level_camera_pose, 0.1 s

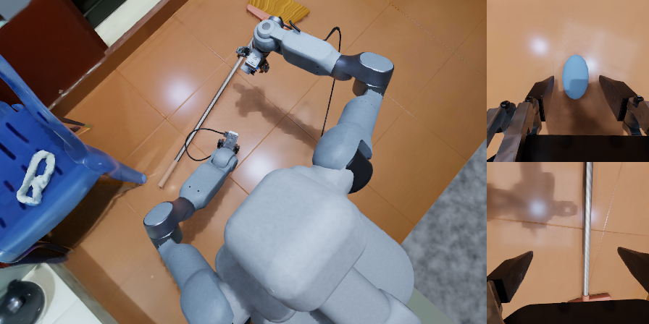R 25 1220 624, -19 97 15, -84 -24 49, 100. L -65 1416 338, 2 89 45, 94 14 -32, 54. Camera 1435, 0 99 17, 100 0 0
R506805406481597515416476549100 L484854335502589545594514468054

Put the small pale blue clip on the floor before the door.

R506805406481597515416476549101 L483854335502589545594514468054
